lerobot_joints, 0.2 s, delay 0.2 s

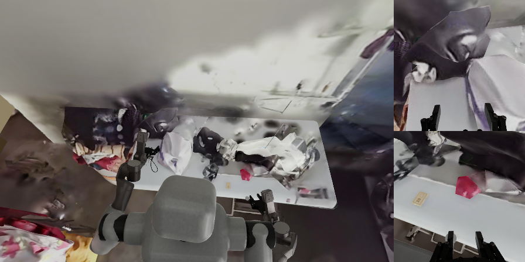R joints -60 5 38 -128 8 13 43, 232 -340 57, 76 24 -61, 30 -95 0, 34. L joints 8 26 6 -125 -38 57 19, 466 234 123, 80 -13 -59, -15 -99 2, 70. Camera -103 -25 1227, 53 1 -85, 5 -100 2
{"right_j1.pos": -59.5, "right_j2.pos": 5.2, "right_j3.pos": 37.7, "right_j4.pos": -128.4, "right_j5.pos": 7.9, "right_j6.pos": 13.4, "right_j7.pos": 42.6, "right_grip.pos": 49, "left_j1.pos": 7.8, "left_j2.pos": 25.5, "left_j3.pos": 5.7, "left_j4.pos": -124.7, "left_j5.pos": -38.4, "left_j6.pos": 57.1, "left_j7.pos": 19.1, "left_grip.pos": 100}

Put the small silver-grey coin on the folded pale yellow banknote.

{"right_j1.pos": -61.4, "right_j2.pos": 6.1, "right_j3.pos": 34.8, "right_j4.pos": -128.2, "right_j5.pos": 7.7, "right_j6.pos": 11.8, "right_j7.pos": 39.9, "right_grip.pos": 47, "left_j1.pos": 7.8, "left_j2.pos": 25.5, "left_j3.pos": 5.7, "left_j4.pos": -124.7, "left_j5.pos": -38.4, "left_j6.pos": 57.1, "left_j7.pos": 19.1, "left_grip.pos": 100}
